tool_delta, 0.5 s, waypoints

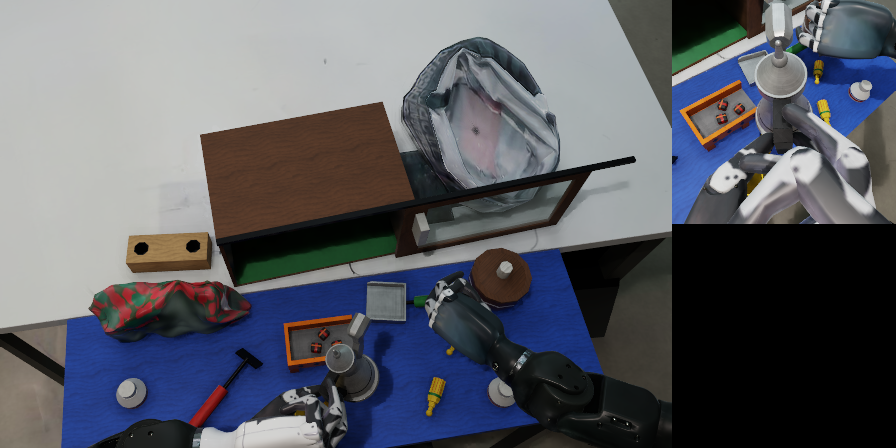R 175 870 344, 0 84 55, -99 -7 10, 32, tips -75 87 152, -81 139 161, -83 101 130, -110 121 131, -97 103 84. L -5 771 172, 49 65 58, 84 -18 -51, 12, tips 65 102 153, 68 139 158, 74 111 130, 101 133 132, 88 112 84. Camera 957, 0 89 46, 100 0 0

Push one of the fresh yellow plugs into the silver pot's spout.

R570465530517524530506t500500500i500500500 L501501501500500500488t500499500i500500500
